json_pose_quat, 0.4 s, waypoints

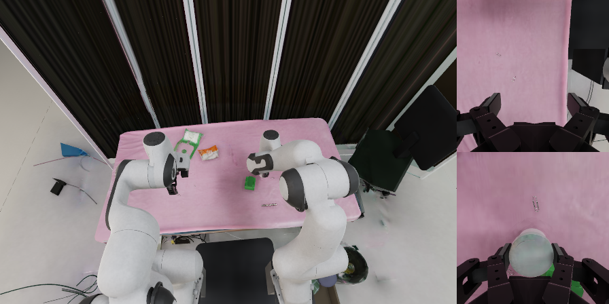R 504 -182 74, 0 -1 -100, -100 4 0, 51. L 334 247 309, 1 -1 -100, -100 -2 -1, 85. Camera -132 21 1235, 55 -1 -83, -4 -100 -2
{"right": {"position": [0.504, -0.182, 0.074], "rotation": [0.005, 0.692, -0.722, 0.004], "gripper": 0.051}, "left": {"position": [0.334, 0.247, 0.309], "rotation": [0.001, -0.714, 0.700, -0.007], "gripper": 0.085}}

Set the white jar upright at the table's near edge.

{"right": {"position": [0.501, -0.180, 0.075], "rotation": [0.003, 0.692, -0.722, -0.001], "gripper": 0.011}}
